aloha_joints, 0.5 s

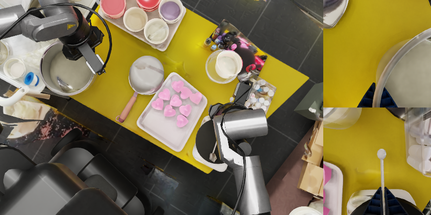R joints -92 -46 81 -76 90 -74 120, 474 -110 50, 12 5 -99, 39 -92 0, 3. L joints -80 93 -84 -101 -62 -68 -9, 327 322 70, -7 -27 -96, -98 18 3, 5. Camera 321 17 1287, 3 3 -100, 69 -73 0
[-1.390, 1.624, -1.462, -1.756, -1.089, -1.194, -0.152, 0.05, -1.610, -0.809, 1.408, -1.333, 1.579, -1.283, 2.102, 0.03]

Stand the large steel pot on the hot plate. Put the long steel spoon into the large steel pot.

[-1.558, 1.603, -1.382, -1.649, -1.005, -1.488, -0.241, 0.00, -1.680, -0.853, 1.415, -1.367, 1.521, -1.309, 2.091, 0.00]
